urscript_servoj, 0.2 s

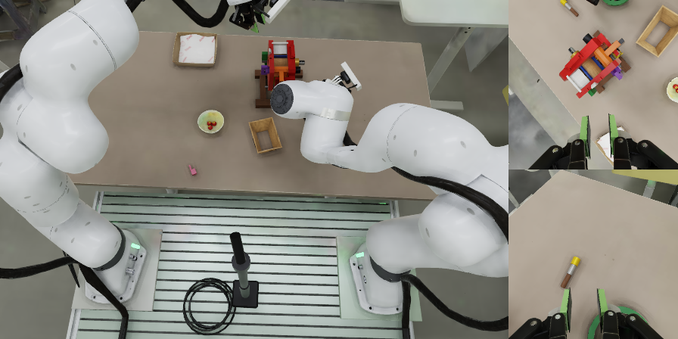R joints 11 -16 28 -146 -47 123 130, 422 -254 121, 45 -55 -70, -83 -55 -11, 33. L joints -32 7 -4 -87 -7 108 91, 518 -5 324, 10 -24 -97, -81 55 -22, 26. Camera -204 -17 1076, 38 0 -92, 4 -100 1
servoj([0.1977, -0.2741, 0.4865, -2.5464, -0.8242, 2.1449, 2.2751]) # right
rq_move(159) # right
servoj([-0.5646, 0.1296, -0.0739, -1.5112, -0.1173, 1.8812, 1.5957]) # left
rq_move(178) # left

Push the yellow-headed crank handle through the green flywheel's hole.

servoj([0.1476, -0.1436, 0.4522, -2.4382, -0.7752, 2.0984, 2.2784]) # right
rq_move(179) # left
